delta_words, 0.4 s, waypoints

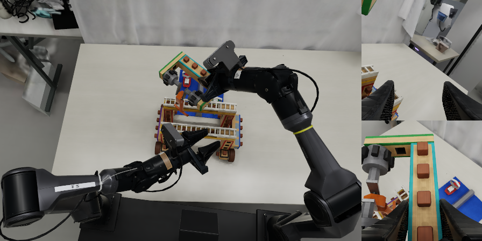R 83 584 384, -52 69 50, 68 -1 73, 31. L 93 662 229, 86 8 50, 48 -42 -77, 51. Camera 950, 2 92 39, 100 -2 0

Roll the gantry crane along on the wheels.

R left 1 down 6 away 2 tipnear 1 close 31 L left 45 down 95 near 3 tipnear 2 ccw 25 tipleft 16 open 1
